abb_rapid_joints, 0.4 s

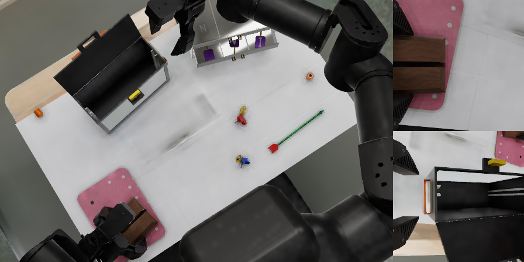R joints -55 -35 61 -66 -1 12 76, 536 -139 143, -8 42 -90, 99 16 -1, 67. L joints -49 70 -100 -127 35 43 -7, 211 183 13, 7 -30 -95, -97 -22 0, 90. Camera 145 22 1338, 14 -9 -99, -54 -84 0
T_ROB_R: MoveAbsJ [-55.4,-34.6,60.9,-66.0,-1.1,12.5,76.5], vmax, fine, tool0;
T_ROB_R: g_MoveTo 67.4;
T_ROB_L: MoveAbsJ [-49.4,70.4,-100.1,-126.8,35.2,43.0,-6.6], vmax, fine, tool0;
T_ROB_L: g_MoveTo 90.0;

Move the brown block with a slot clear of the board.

T_ROB_R: MoveAbsJ [-55.8,-35.9,60.4,-66.6,-1.6,12.1,77.3], vmax, fine, tool0;
T_ROB_R: g_MoveTo 68.4;
T_ROB_L: g_MoveTo 48.6;
